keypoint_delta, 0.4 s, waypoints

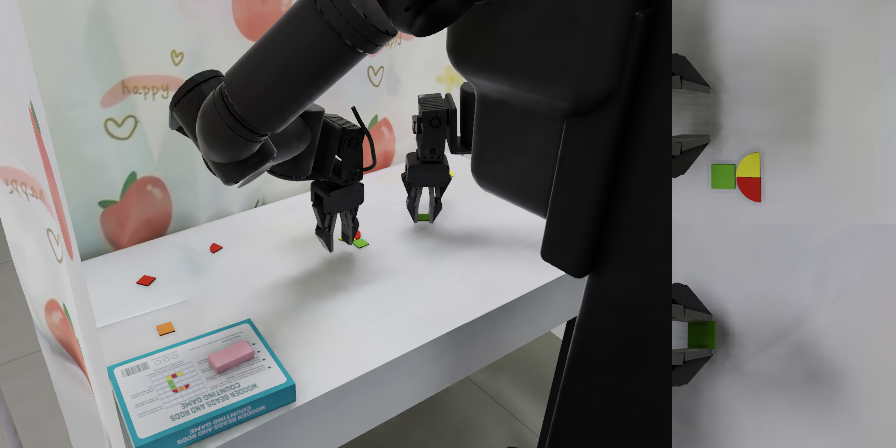R 171 637 1094, 0 100 0, 100 0 -2, 24. L 1 634 994, 0 100 0, 83 0 56, 35. Camera 674, 0 52 86, 100 0 0

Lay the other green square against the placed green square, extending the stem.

R437500450507500488494500512 L375492403504501500494500498
